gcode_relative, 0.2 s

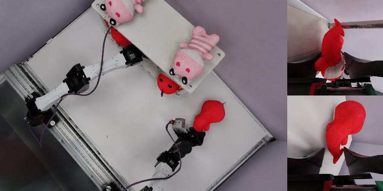R 514 -299 44, 86 5 -51, 49 -38 78, 68. L 632 5 118, 55 -77 -32, 5 -36 93, 83. Camera 394 -41 1191, 4 5 -100, 75 -66 0

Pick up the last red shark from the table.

T1 G91 G1 X0.0 Y0.0 Z0.0 A0.0 B0.0 C0.0 S68.7
T2 G91 G1 X-4.4 Y12.7 Z3.0 A-0.1 B0.1 C0.0 S83.7
